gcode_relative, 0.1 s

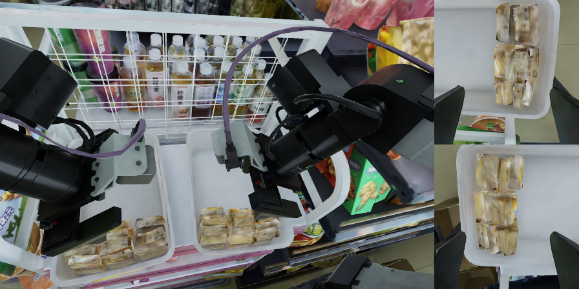R 201 -168 194, 6 52 -85, 99 -14 -2, 86. L 227 79 195, -3 -53 -85, -100 4 1, 87. Camera 61 -2 566, 54 -28 -80, -28 -95 15

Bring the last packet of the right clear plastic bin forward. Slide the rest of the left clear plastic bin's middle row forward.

T1 G91 G1 X-0.2 Y0.0 Z0.5 A0.0 B-0.2 C0.0 S87.0
